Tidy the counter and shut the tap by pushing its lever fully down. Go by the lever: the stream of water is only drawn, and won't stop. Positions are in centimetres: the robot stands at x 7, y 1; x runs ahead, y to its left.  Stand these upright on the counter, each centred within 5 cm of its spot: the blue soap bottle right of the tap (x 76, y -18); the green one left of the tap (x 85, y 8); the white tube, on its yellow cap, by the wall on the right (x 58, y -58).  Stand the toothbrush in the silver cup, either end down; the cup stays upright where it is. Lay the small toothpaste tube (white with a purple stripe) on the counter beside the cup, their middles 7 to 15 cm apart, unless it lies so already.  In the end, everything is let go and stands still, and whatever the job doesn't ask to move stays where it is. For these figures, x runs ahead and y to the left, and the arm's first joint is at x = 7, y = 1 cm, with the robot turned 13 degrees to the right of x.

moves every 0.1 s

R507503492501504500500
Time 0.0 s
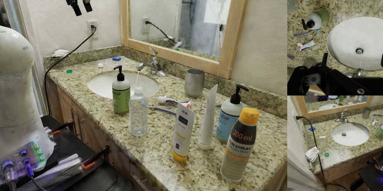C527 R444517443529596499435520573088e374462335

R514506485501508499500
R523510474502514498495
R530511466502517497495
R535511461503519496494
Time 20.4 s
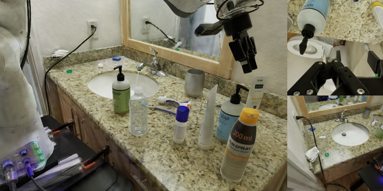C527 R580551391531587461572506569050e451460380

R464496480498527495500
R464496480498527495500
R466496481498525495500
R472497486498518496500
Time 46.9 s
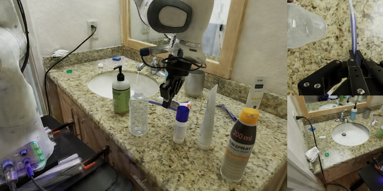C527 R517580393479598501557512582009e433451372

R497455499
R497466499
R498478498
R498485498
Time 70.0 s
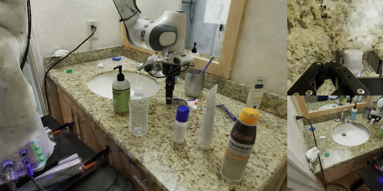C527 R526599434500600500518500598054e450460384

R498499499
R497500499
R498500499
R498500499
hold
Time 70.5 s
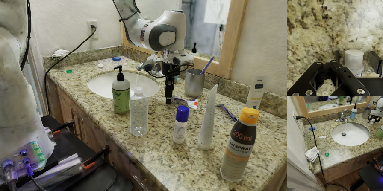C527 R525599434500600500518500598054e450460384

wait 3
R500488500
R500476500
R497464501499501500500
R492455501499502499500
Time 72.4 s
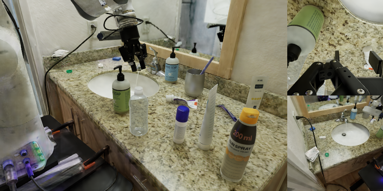C527 R493566437528590466564509577054e411447376

R463466482490519484500
R466468479490518484500
R470470476491517486500
R472472475492516486500
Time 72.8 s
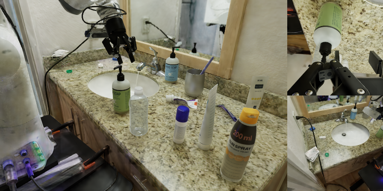C527 R482557431533581451578505562054e403447373

R478478478494512489500
R484483483495508492500
R489488488497506495500
R492491492498504497500
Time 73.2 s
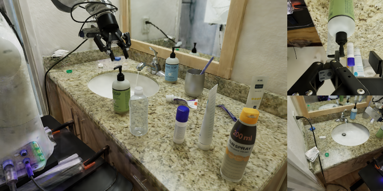C527 R477552425535575444584501554054e398448371

R493493495498503498500
R494496498
R493496499499502500500
R493496499499502500500
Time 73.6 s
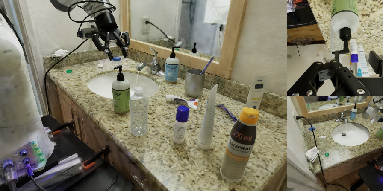C527 R476551423536573442586499552054e396448370

R492495498499502500500
R493496500
R494497502
R495498503
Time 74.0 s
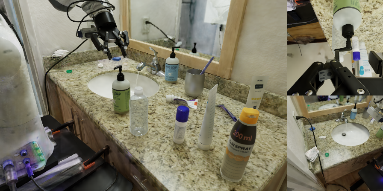C527 R476550421536572441586499551054e395448369

R495499504
R495500504
R496500504
R497500503
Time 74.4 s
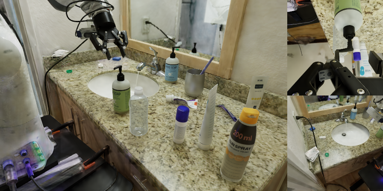C527 R475550422535572441586499551054e395448369

R499499503
R500498502
R501498502
R501499502
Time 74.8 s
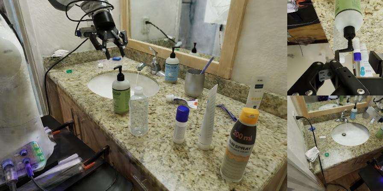C527 R474549422535573441586499550054e395448369

hold
hold
hold
hold
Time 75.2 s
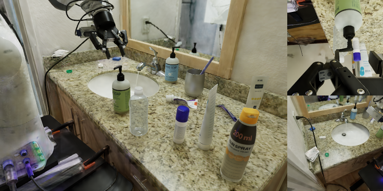C527 R474549422535573441586500551054e395448369

hold
R502509497
R504517493
R507527488
R510536484
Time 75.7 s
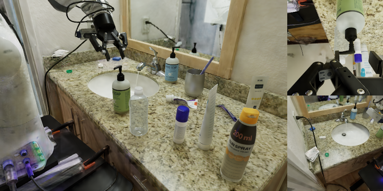C527 R474552421534573440586502551054e396448370

R512538483
R514537483
R514532486501500496500
R513528489501500496500
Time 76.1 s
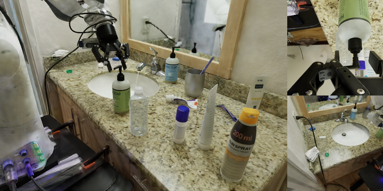C527 R476561417532573440587503550054e399448372

R511523491501500496500
R510520492501499497500
R509515494501499497500
R509511496502499496500
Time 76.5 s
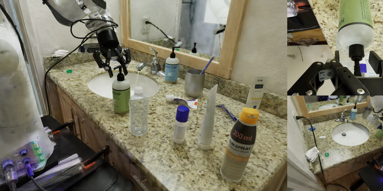C527 R477565416532573439587503550054e401447373

R508509497502499496500
R508507497502499496500
R507507497501499497460
R507507497501499497460
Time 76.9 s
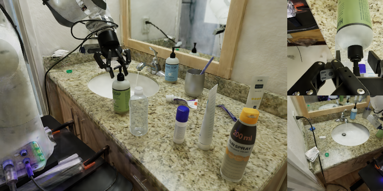C527 R478565416533573440587502550046e401447373

R506506497501499497460
R503505498501500498460
R502502499501500499468
R500501500500500500474
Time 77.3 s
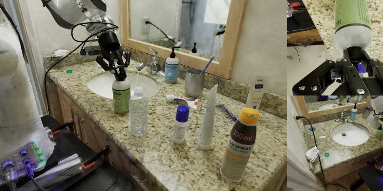C527 R479566415535572440586500550026e401447373

R500501500500500500474
R500501500500500500474
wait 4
R500490500
R500479500
R500467500
R499455500
R498452501
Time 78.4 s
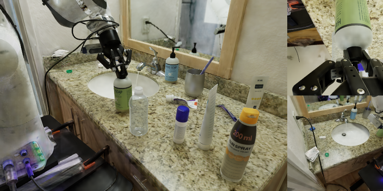C527 R480563415535572441587498550026e400448372

R495454501
R493464501
R492473500
R491479500
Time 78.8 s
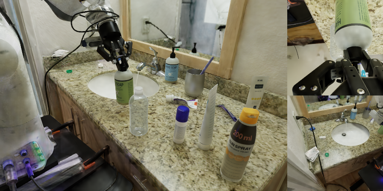C527 R481557415537572442586497550026e395448369

R491482501499500503490
R491483501499500503490
R491483501499500503490
R493484501
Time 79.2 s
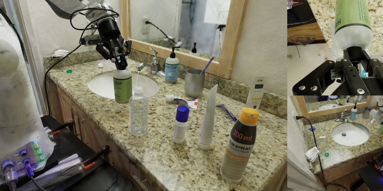C527 R480555415535573441586499550026e394448369

R495488501
R497493500
R499499499
R500502499
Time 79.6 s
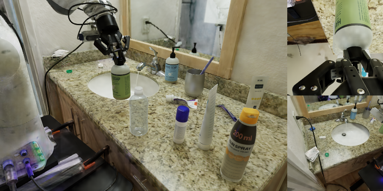C527 R478552415535573441586499551026e393448367

R501503499
R501503499
R501503500
R501503500
R501503500
R501503500
R501502500
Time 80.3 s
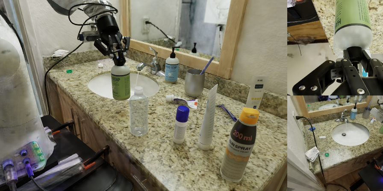C527 R478552415534573441586500551026e393448367

hold
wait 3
R501500511500496499490
R500500522500492499490
R500500536500487499490
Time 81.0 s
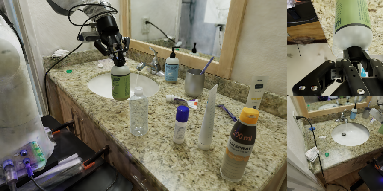C527 R478553417536573442585500553026e394448368

R499500546500483499490
R500499552500481499490
R500500553499480500490
R500500554499480500490
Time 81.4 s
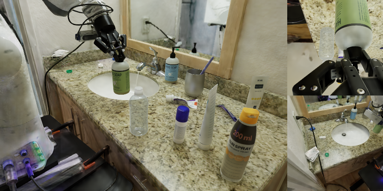C527 R477553430546573449575499566026e396448370

R500500554499480500490
R500500555499480500490
R500500555499479500490
R499500555499479500490
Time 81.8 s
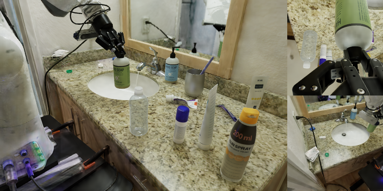C527 R476553444555573458561499579026e399448374

R499501555499479500490
R498501555499480500490
R498501555499480501490
R498501556499480501490
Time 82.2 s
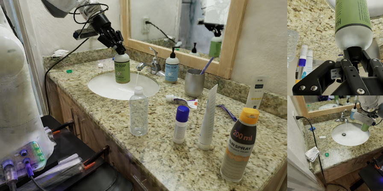C527 R476553458561572469546499589026e404448378

R498501556500479501490
R498501557500479500490
R498501557500479500490
R497501557499479500490
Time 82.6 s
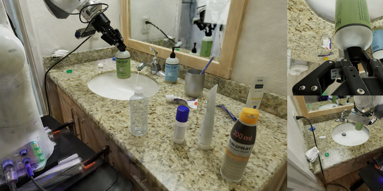C527 R475553472566573481528499596026e408448382

R497501557499479500490
R498501557499479500490
R498501558500480501490
R499501558500480501490
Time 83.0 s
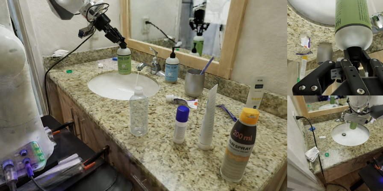C527 R476553486569572494510499599026e413449386

R499501558500479501490
R500501558499479500490
R500502558499479500490
R501502558500479500490
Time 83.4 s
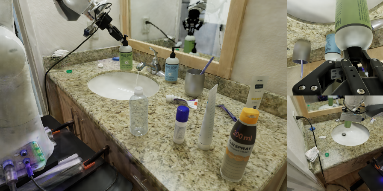C527 R476553500569572506491500600026e419451391

R502502559500479501490
R505502558500479501490
R507501558500479501490
R509501558500479500490
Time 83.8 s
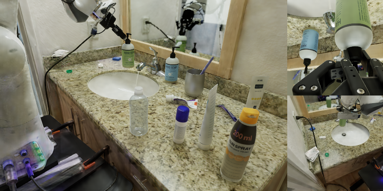C527 R479553514566573518473500596026e426454396

R511502557500479500490
R513502557500479500490
R515502556501479500490
R516502556501479500490
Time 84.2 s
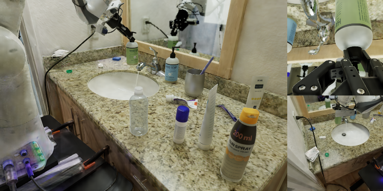C527 R484554527562573530456501590026e434459401

R516501556501480500490
R515505554501480501490
R514508552501481501490
R509508541501485501490
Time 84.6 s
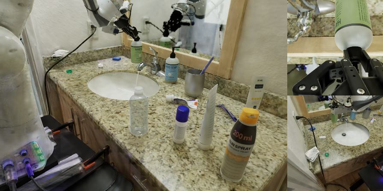C527 R490555539556573539442501582026e441465406

R505514531501489500490
R500517523502492500490
R496518518502494500490
R494512514502495500490
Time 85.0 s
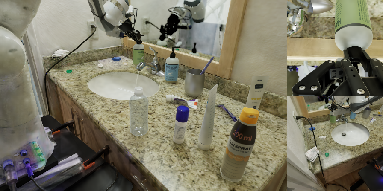C527 R492561543553574541438501578026e445470410

R493509513502497500490
R492507512503497499490
R492506511503498499490
R492506511503498500490
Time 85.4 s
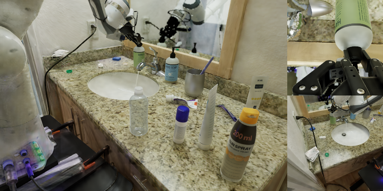C527 R492564543553574542437502578026e447471411

R492507510503498500490
R492506510503498500490
R492507510503498500490
R492504510503498500490
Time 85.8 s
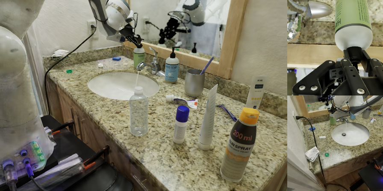C527 R492566544554573542437502577026e447472412

R491504510503498501490
R491504509503498501540
R491504509503498501540
R491504509503498501540
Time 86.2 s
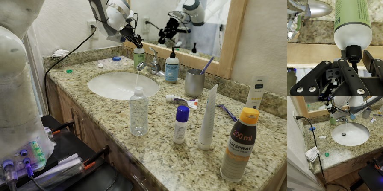C527 R492566544553573543437501577039e447472412

R491505508502498501534
R492505507502499501525
R494504504501499501516
R498502502501500500507
